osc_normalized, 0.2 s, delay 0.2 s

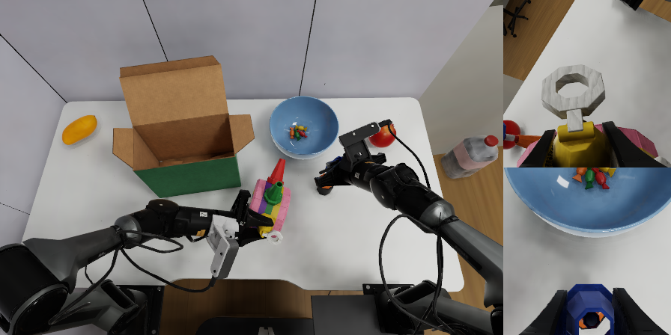R 311 -184 175, 55 22 -80, 36 -93 0, 27. L 154 -9 187, 0 -91 -41, -66 31 -69, 28. Camera 1 -3 862, 41 3 -91, 0 -100 -4

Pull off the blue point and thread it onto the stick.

[0.003, -0.001, -0.051, 0.000, 0.000, 0.000, 1.00, 0.008, 0.005, 0.000, 0.000, 0.000, 0.000, 1.00]
